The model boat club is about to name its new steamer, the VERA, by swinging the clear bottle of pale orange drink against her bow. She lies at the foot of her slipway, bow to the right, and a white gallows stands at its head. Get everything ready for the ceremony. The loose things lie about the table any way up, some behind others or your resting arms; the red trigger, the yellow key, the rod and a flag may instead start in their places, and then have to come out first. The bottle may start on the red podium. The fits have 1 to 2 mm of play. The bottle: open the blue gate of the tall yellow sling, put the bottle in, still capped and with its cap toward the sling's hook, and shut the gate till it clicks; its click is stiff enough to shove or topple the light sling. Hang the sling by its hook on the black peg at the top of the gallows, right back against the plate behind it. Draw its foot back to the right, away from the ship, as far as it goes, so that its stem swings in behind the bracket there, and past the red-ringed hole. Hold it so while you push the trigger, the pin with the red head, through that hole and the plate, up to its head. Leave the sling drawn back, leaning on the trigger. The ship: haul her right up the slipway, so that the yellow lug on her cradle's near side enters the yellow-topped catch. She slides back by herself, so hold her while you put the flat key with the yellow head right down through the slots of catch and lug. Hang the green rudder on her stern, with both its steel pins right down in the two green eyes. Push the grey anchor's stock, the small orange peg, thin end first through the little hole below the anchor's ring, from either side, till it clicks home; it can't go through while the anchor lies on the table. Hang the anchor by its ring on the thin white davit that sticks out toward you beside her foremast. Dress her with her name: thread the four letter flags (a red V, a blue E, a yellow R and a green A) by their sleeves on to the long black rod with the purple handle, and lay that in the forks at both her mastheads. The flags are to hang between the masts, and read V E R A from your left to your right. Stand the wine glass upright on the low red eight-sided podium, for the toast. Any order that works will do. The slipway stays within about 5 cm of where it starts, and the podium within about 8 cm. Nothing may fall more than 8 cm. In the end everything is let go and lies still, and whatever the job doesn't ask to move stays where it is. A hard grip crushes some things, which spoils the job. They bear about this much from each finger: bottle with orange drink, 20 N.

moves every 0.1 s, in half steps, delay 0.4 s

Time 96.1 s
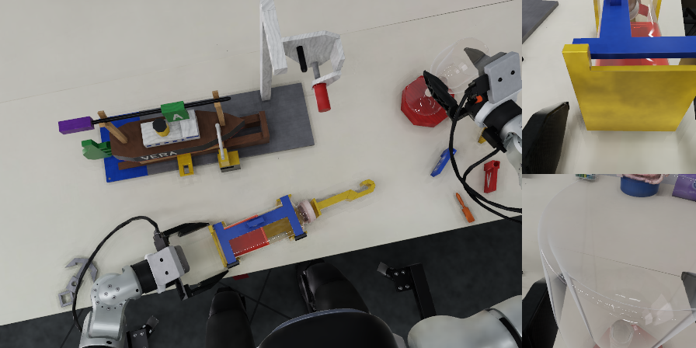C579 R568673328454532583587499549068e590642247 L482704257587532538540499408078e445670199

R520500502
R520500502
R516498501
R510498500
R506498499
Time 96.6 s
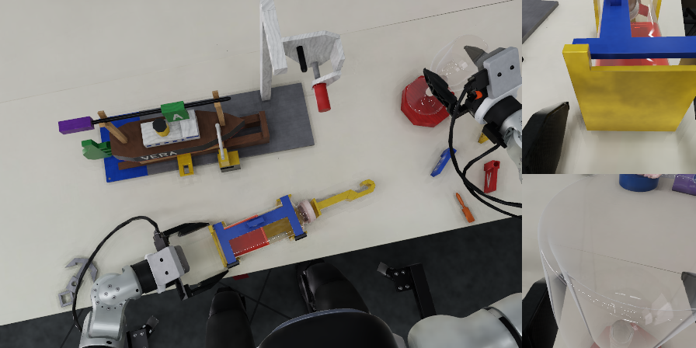C579 R569674329455534583588499548068e590643248 L482704257587532538540499408078e445670199

R504498501
hold
hold
hold
hold
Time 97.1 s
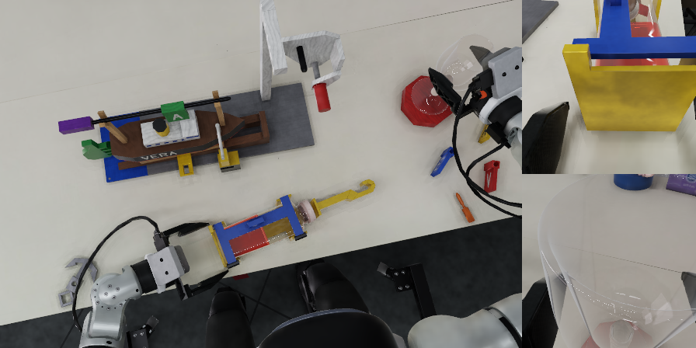C579 R571674329456534583588498547068e590643248 L482704257587532538540499408078e445670199

R500506500
R500512500500498498490
R500514502
R498518500
R498518500
R498518500
R498520498
R498516498
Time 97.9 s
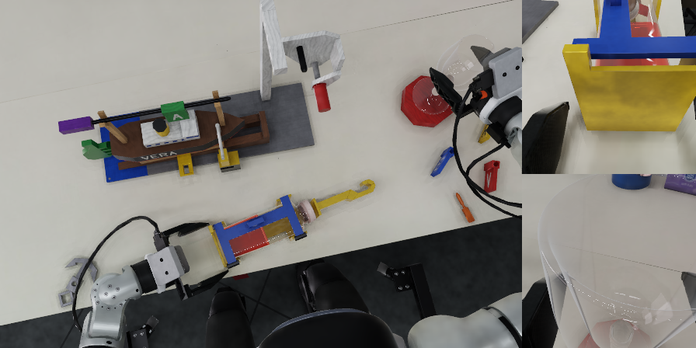C579 R572675330457534583588498547068e590643248 L482704257587532538540499408078e445670199

R498510498
R496506497
R496506497
R496506497
R496504497
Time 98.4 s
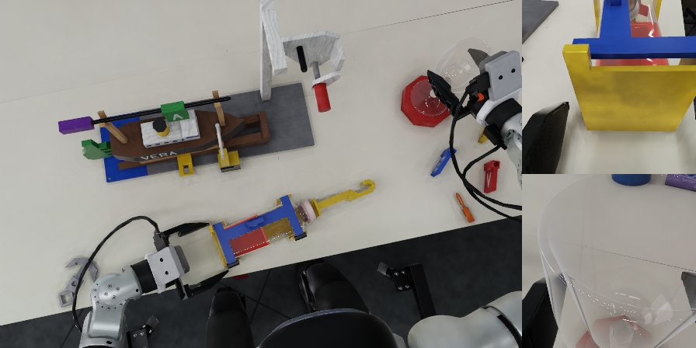C579 R572677330457534584588498547068e589645249 L482704257587532538540499408078e445670199

R496504499
hold
hold
hold
hold
